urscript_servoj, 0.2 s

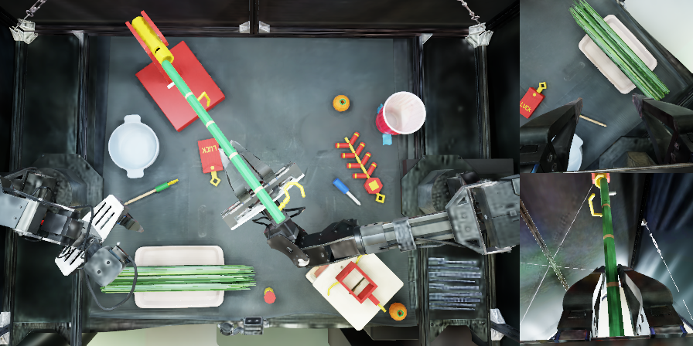R joints 14 12 12 -112 77 -59, 71 39 377, 78 58 24, -60 80 2, 14. L joints -15 -42 42 -12 61 27, -94 247 227, -31 -38 -87, -77 64 -1, 62. Camera -6 4 1005, 6 -2 -100, 0 -100 2
servoj([0.2411, 0.2092, 0.2100, -1.9508, 1.3386, -1.0284]) # right
rq_move(198) # right
servoj([-0.2692, -0.7381, 0.7394, -0.2179, 1.0666, 0.4782]) # left
rq_move(0) # left

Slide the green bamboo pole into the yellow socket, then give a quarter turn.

servoj([0.1684, 0.2514, 0.1754, -1.9785, 1.2890, -0.9970]) # right
rq_move(255) # right
